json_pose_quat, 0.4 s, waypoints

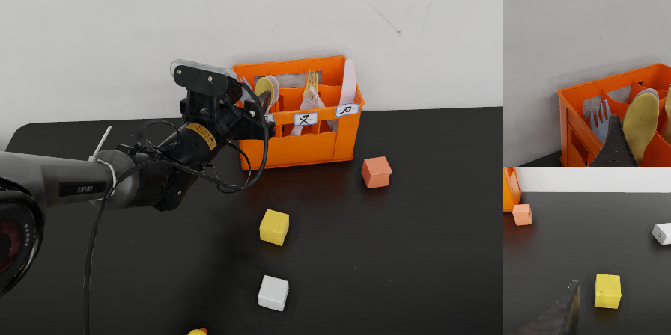R 170 -317 126, 92 -11 -38, -10 -99 5, 100. L 517 49 148, 85 -50 -18, -50 -86 5, 43. Camera 18 38 558, 66 2 -75, -1 -100 -4
{"right": {"position": [0.170, -0.317, 0.126], "rotation": [0.048, 0.831, -0.029, 0.554], "gripper": 0.100}, "left": {"position": [0.517, 0.049, 0.148], "rotation": [0.185, 0.747, -0.183, 0.612], "gripper": 0.043}}

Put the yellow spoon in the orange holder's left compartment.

{"left": {"position": [0.474, 0.065, 0.189], "rotation": [0.197, 0.753, -0.192, 0.597]}}
